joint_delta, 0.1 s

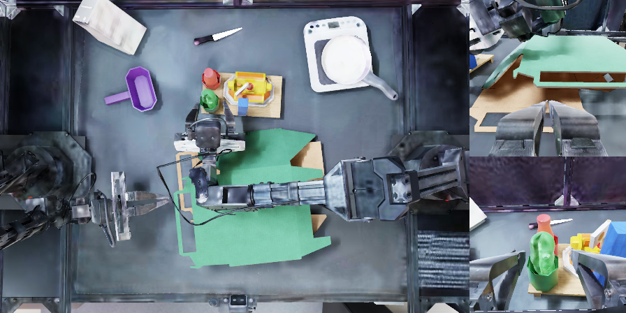R joints 6 47 -21 -70 86 118, 152 61 93, 94 0 -33, -1 -100 -2, 51. L joints -46 18 78 -52 -83 -6, -62 172 70, 10 -98 -19, -99 -10 1, 0. Camera 2 4 852, 4 1 -100, 0 -100 -1

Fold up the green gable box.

R551430542512497472501
